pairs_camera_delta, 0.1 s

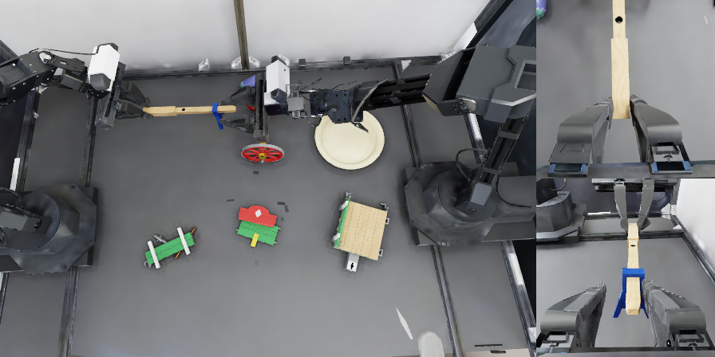R -96 -147 737, -98 4 17, 1 -95 30, 35. L -272 -154 762, 70 25 67, -5 95 -31, 16. Camera 810, -1 -31 -95

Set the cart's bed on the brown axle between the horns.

R: position x=+41 y=+2 z=-7 rotation rx=+0.9 ry=+1.0 rz=+0.3 grip=+1 | L: position x=+0 y=+0 z=+0 rotation rx=-0.1 ry=+0.0 rz=+0.0 grip=-16
